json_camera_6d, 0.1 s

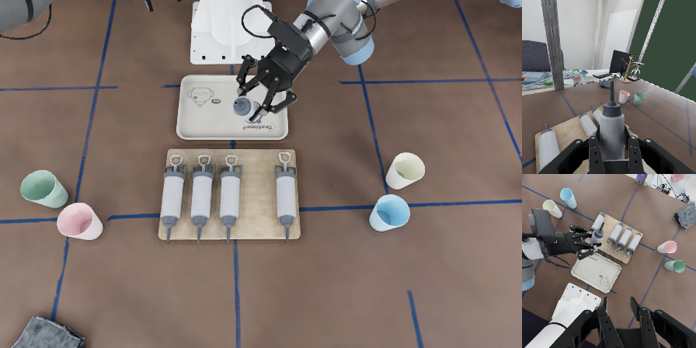R -175 -311 597, -4 41 91, -87 43 -23, 50. L -34 -135 708, -65 74 15, -74 -67 6, 44. Camera 809, 4 -41 -91
{"right": {"position": [-0.175, -0.311, 0.597], "rotation": [0.490, 0.800, -0.345, -0.871, 0.433, -0.234], "gripper": 0.050}, "left": {"position": [-0.034, -0.135, 0.708], "rotation": [-0.145, 0.069, -0.987, -0.744, -0.665, 0.063], "gripper": 0.044}}

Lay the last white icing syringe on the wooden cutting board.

{"right": {"position": [-0.278, -0.298, 0.611], "rotation": [0.221, 0.891, -0.397, -0.975, 0.185, -0.126], "gripper": 0.050}, "left": {"position": [-0.013, -0.049, 0.726], "rotation": [-0.149, 0.466, -0.872, -0.906, -0.418, -0.069], "gripper": 0.003}}
